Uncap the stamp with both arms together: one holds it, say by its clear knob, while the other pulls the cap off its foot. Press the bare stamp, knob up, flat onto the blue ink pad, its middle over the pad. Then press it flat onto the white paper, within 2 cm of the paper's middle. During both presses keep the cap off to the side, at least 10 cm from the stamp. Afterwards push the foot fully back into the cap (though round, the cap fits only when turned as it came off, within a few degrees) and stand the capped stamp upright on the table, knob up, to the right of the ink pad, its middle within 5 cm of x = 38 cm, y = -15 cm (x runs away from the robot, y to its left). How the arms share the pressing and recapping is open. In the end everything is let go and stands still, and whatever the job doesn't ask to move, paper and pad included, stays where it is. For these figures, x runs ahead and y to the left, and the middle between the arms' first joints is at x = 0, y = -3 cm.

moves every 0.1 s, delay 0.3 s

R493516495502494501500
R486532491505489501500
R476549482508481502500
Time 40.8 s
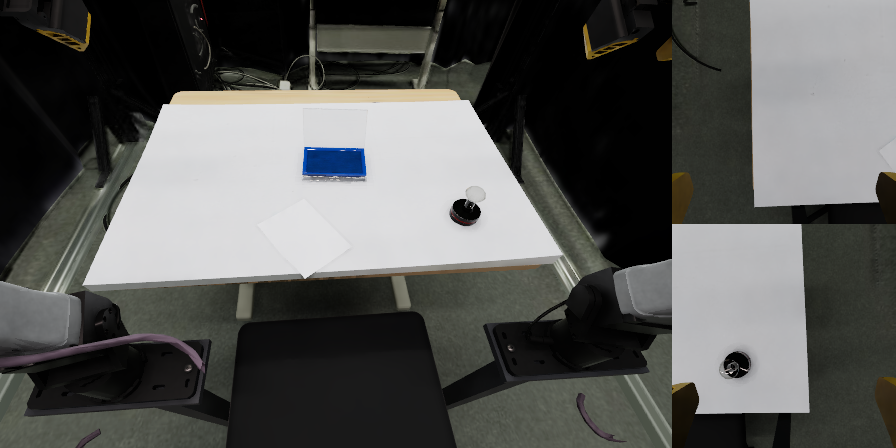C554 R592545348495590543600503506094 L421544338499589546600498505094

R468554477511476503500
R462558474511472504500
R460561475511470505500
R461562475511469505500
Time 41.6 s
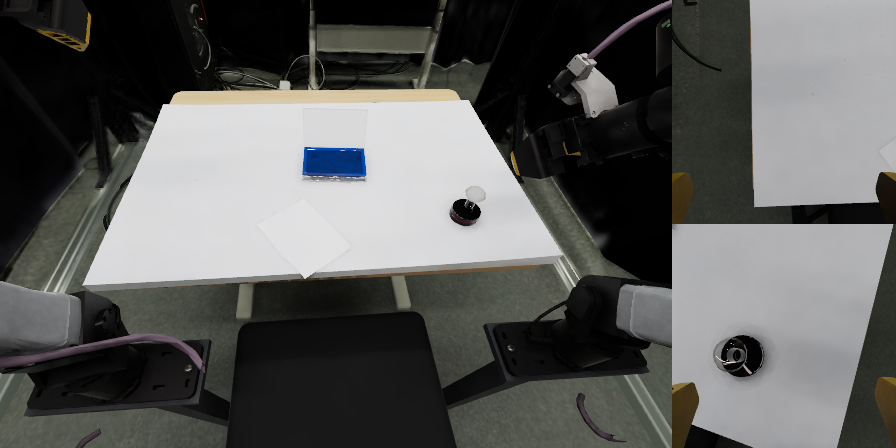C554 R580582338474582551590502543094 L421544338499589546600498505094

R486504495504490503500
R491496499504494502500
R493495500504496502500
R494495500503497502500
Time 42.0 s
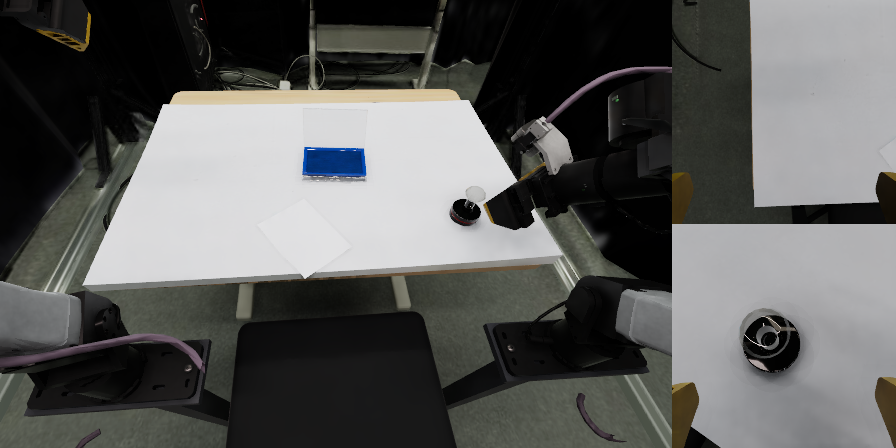C554 R573596332463579549580501559094 L421544338499589546600498505094

R494496500502497502500
R495497500502498502500
R497497500
R498499499
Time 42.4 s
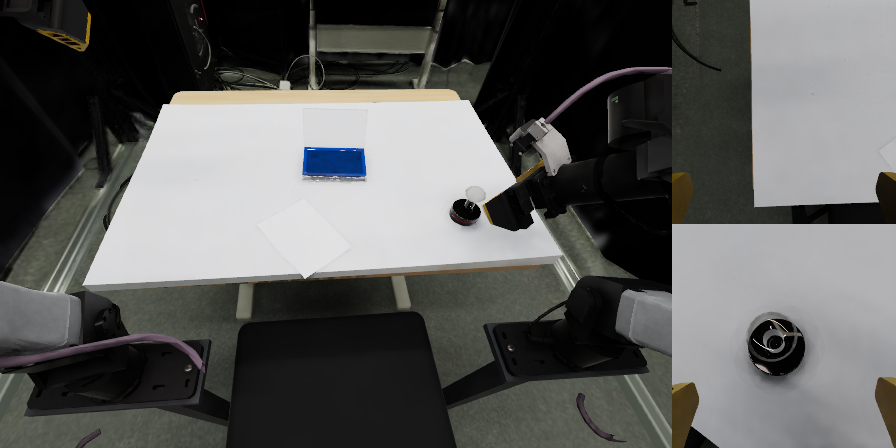C554 R572595332461577550579500562094 L421544338499589546600498505094

hold
hold
hold
hold
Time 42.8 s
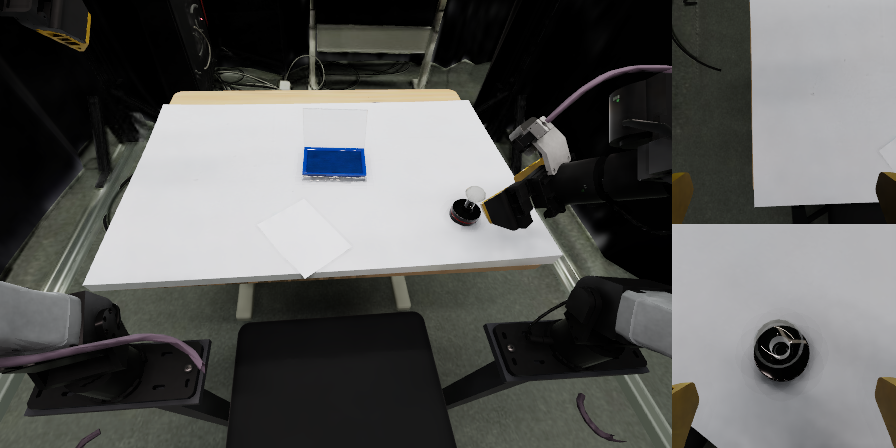C554 R571594332459576551578500563094 L421544338499589546600498505094

R493508506499501500494
R486516512499501500494
R486525514497502500488
R490530513495505499491
R495527510495505498491
R497522508495505498495
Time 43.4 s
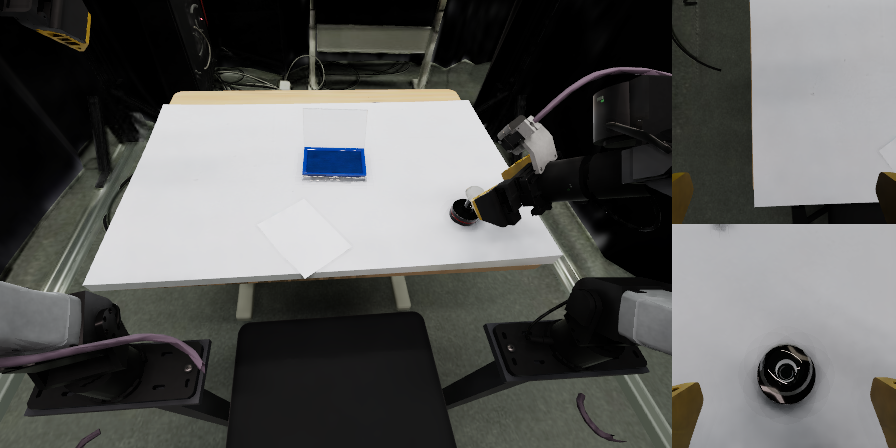C554 R567596335456573552575498566087 L421544338499589546600498505094

R502515505496505498490
R504509503497505498492
R505505501498504499500
R504504501498503499500
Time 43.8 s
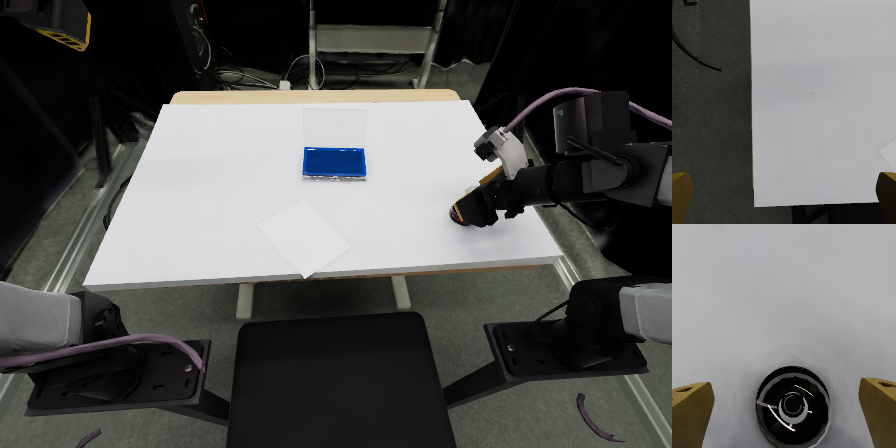C554 R563604339456575550575500566073 L421544338499589546600498505094

R504504501498503499500
R504503502498503499500
R504503502499503499492
R503501502500502499492
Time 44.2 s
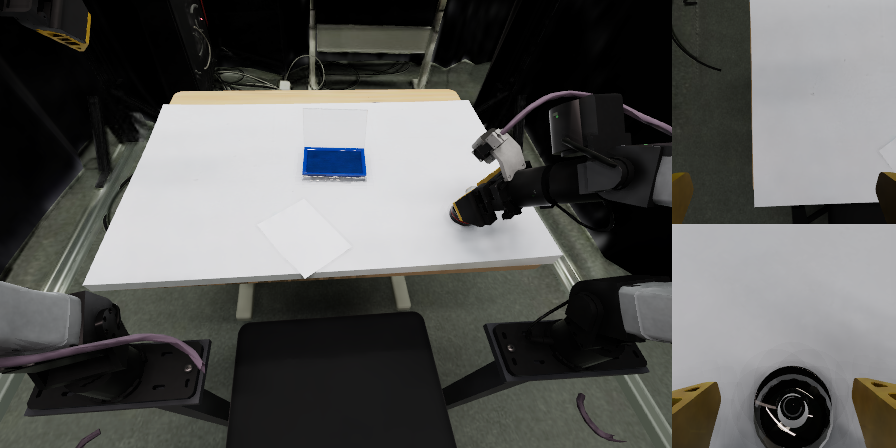C554 R563604339457575550576501565069 L421544338499589546600498505094

R502500501500501499489
R501500500500501499492
R501500500500500500490
R500500500500500500493
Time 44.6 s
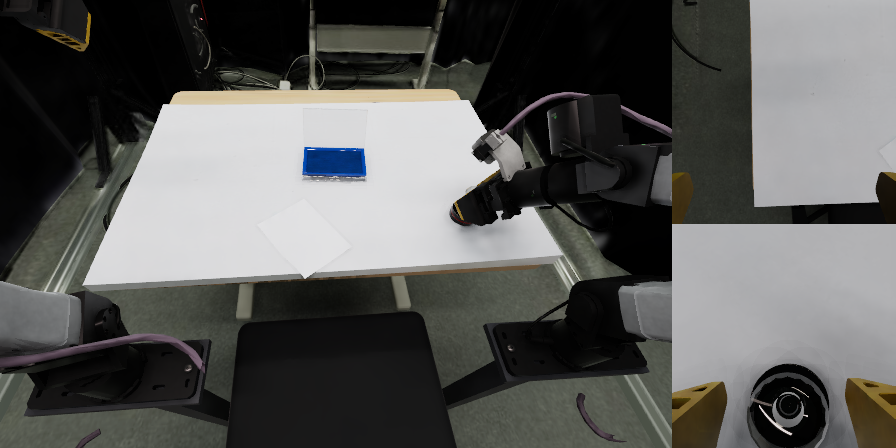C554 R564605339459576550577500563060 L421544338499589546600498505094

R499500500500500500491
R499500500500500500494
R500500500500500500460
R499500500500499500460
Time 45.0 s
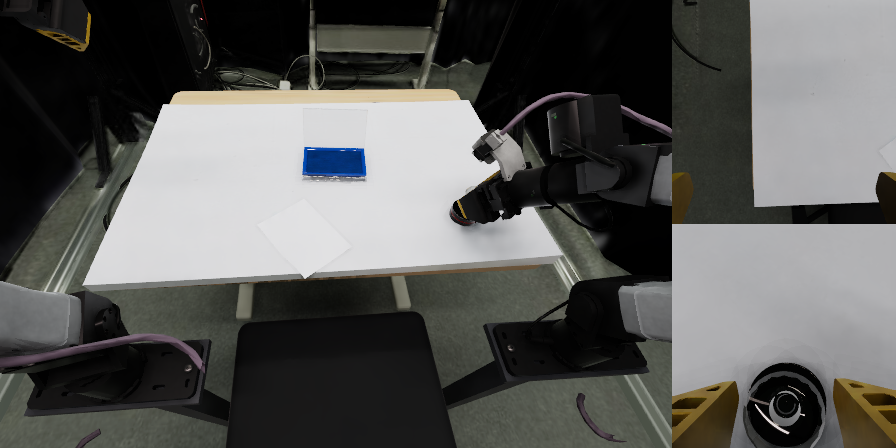C554 R564605339459576550578500563048 L421544338499589546600498505094

R499500500500499500469 L509505502504505497500
R500500500500499500469 L518509504508510495500
R499483500500499500469 L531513505513517491500
R499467500 L541513505518522488500
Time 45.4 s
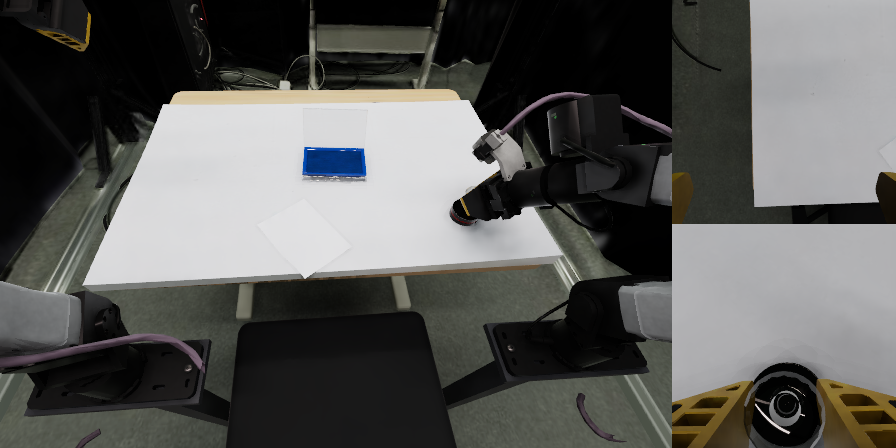C554 R564605339459576550578500562031 L421545338499589546600498505094

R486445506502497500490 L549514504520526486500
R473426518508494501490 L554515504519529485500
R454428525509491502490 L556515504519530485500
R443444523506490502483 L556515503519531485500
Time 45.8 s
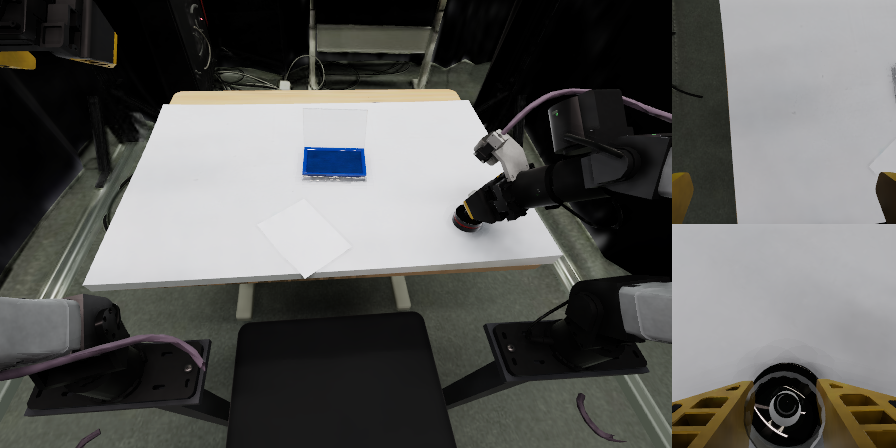C554 R564603336460580544578504563031 L427551341511581558599491493094

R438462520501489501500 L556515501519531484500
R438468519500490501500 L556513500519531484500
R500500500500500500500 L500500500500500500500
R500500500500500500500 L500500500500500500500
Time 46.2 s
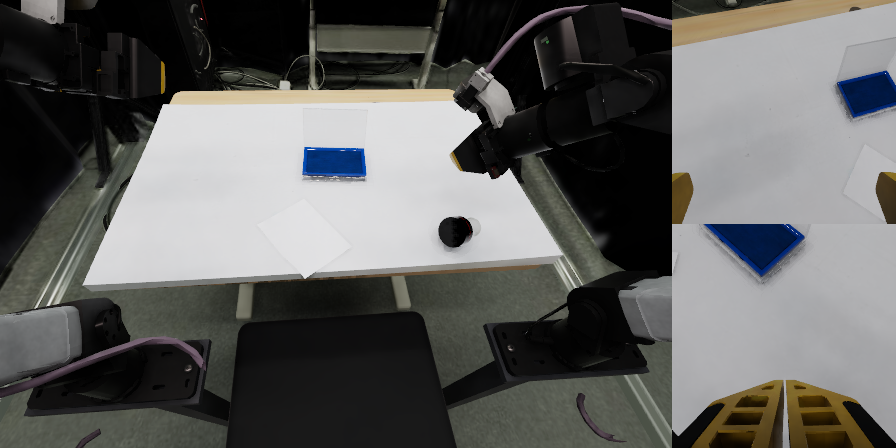C554 R548584342453577543567500574000 L440559344537564567592483465094

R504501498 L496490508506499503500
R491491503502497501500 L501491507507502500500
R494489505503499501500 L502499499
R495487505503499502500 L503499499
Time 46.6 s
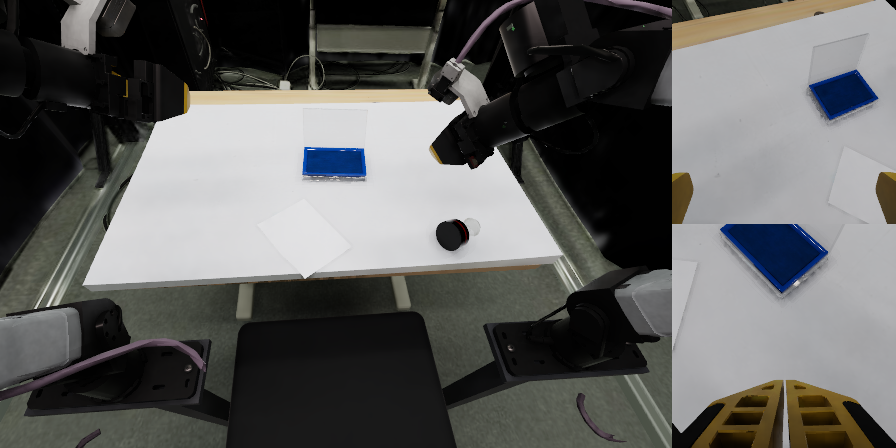C554 R541583343452579538564502577000 L446562345547558567588481456094

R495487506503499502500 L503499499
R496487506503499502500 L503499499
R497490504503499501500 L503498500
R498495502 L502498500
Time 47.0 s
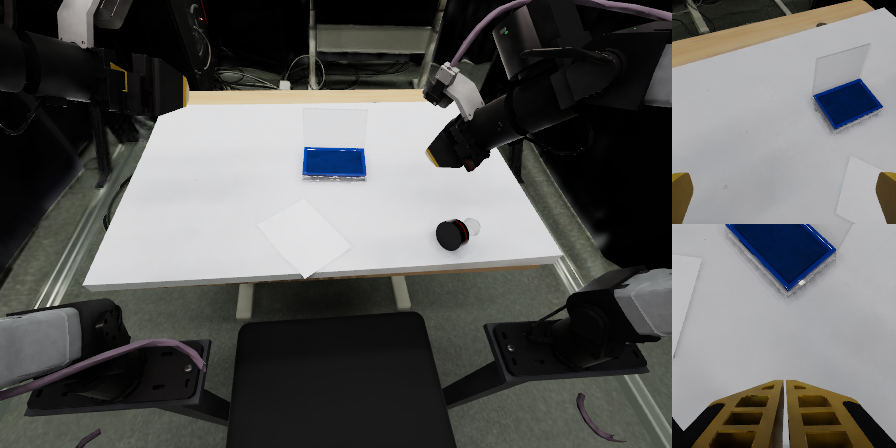C554 R540583343452579537563502577000 L446562346546557568588482455094

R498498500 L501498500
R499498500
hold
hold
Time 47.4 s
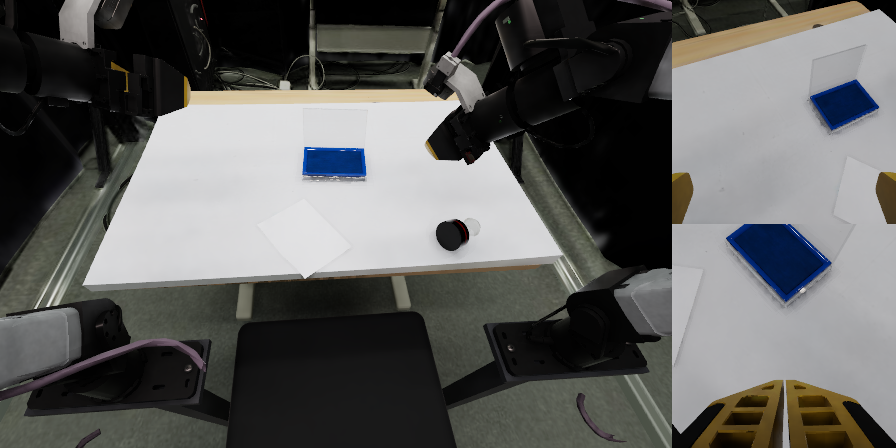C554 R540581344451578539563501577000 L446562346548556568587482454094

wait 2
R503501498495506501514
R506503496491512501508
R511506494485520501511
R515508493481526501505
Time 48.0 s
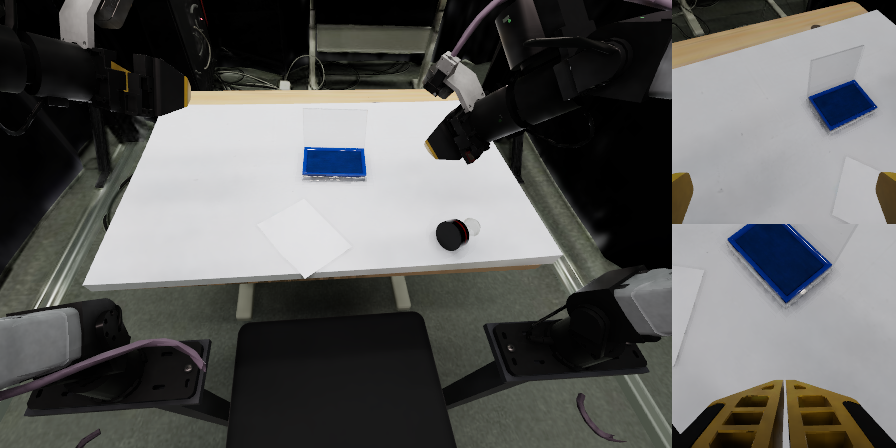C554 R540581344451578539563501578001 L446561346548555568587481453094

R517508494479530502514
R517509495479532502510
R518510495478533502514
R520510495478534501510
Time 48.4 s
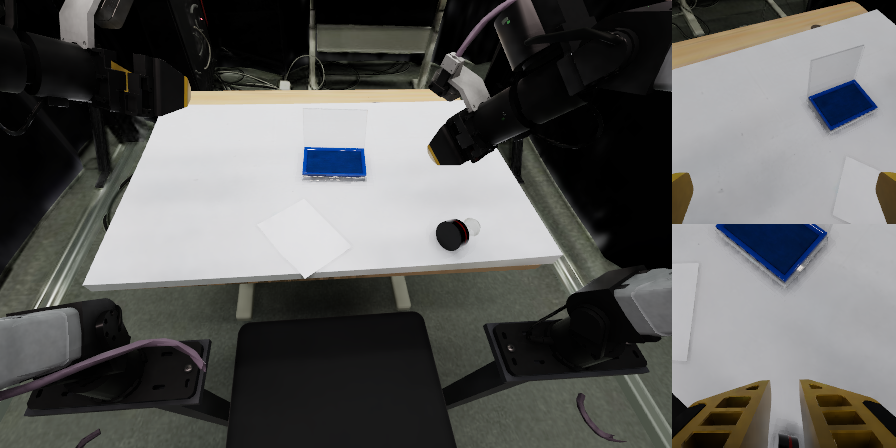C554 R542582341456583534574512566016 L446561346548555568587482453094

R520510495478535501514
R521509496478535501510
R520509495478535501514
R520509495478535501510
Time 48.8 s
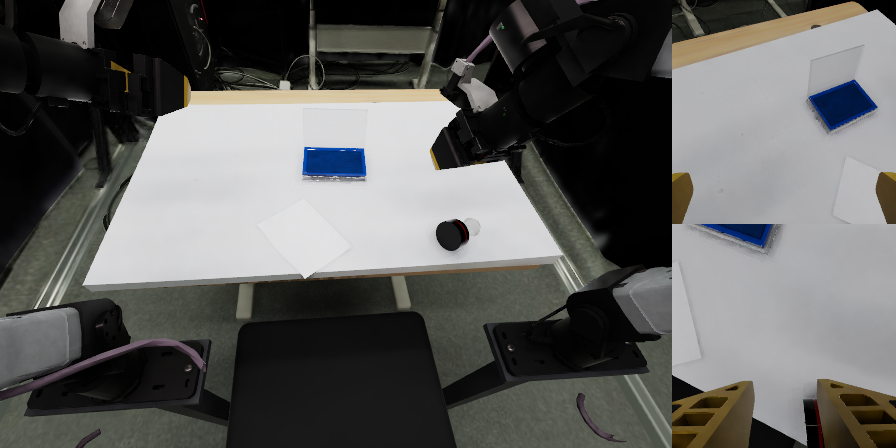C554 R546584338464590525589525538034 L446561346548555568587482453094

R519509494478534501514
R518510494478534501510
R516510492478533502514
R516509491477533502510
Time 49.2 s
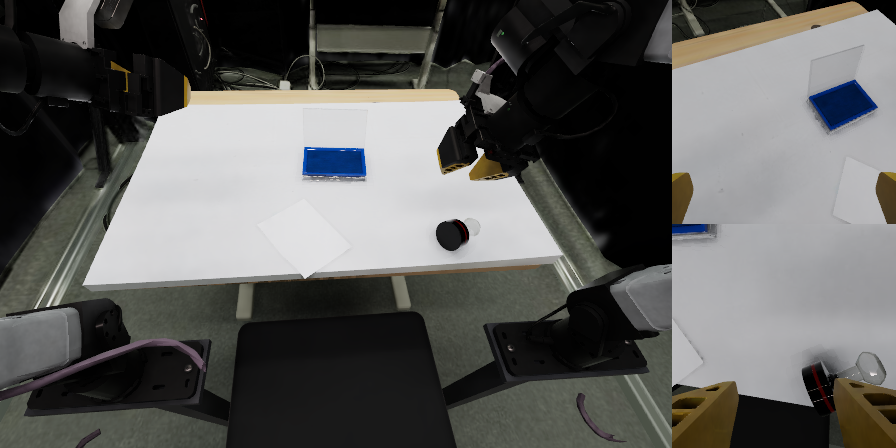C554 R552587336471595514596529502052 L446561346548555568587482453094

R515509491477533502512
R513510492478533502507
R512512492477533502508
R511513491477533502505
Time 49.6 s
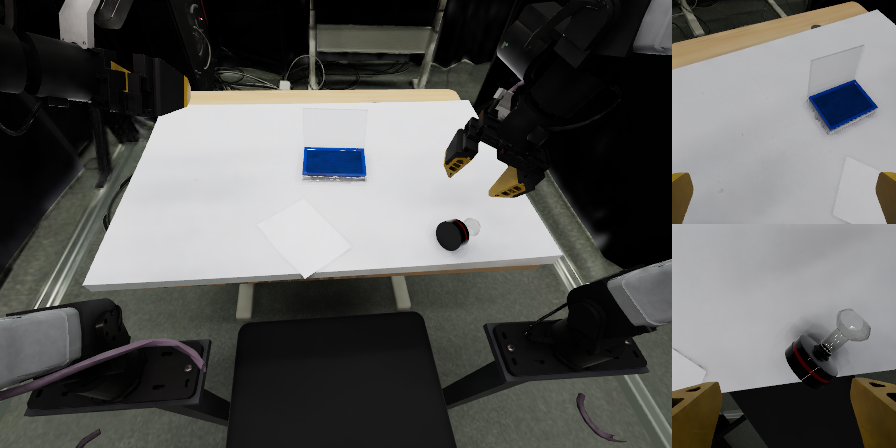C554 R557589334473596500590525466070 L446561346548555568587482453094

R510514491477532502500
R508515490477532502500
R507515489479527502500
R506514488481523501500
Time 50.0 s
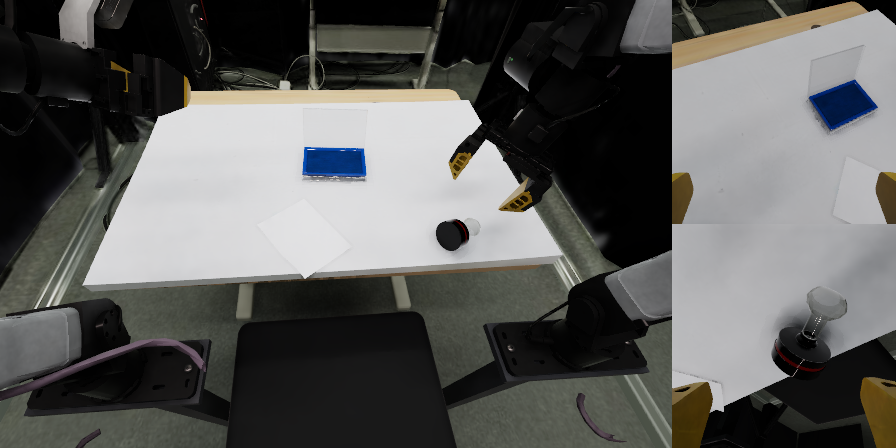C554 R561593333470595489575516435078 L446561346548555568587482453094

R504511488486516500500
R503509488489510500500
R503508488491507500500
R504509488492505500500
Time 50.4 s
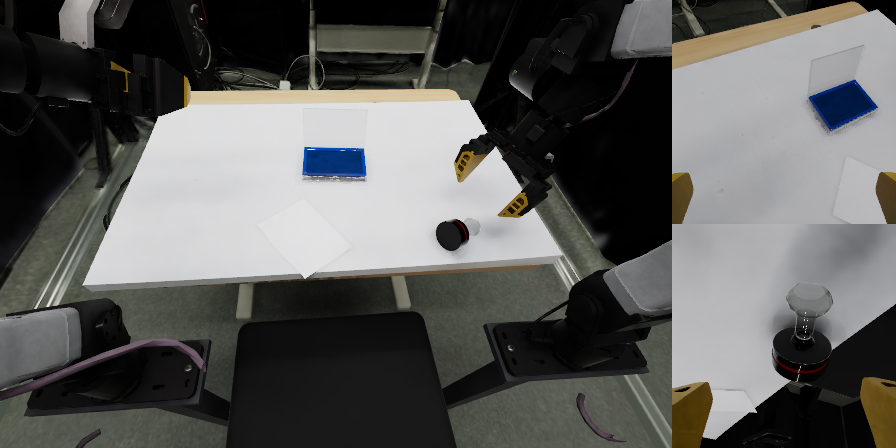C554 R563596334464592482556506418078 L446561346548555568587482453094

R504509488493504499500
R504509488493503499500
R503507490494503499500
R502504494497502500500
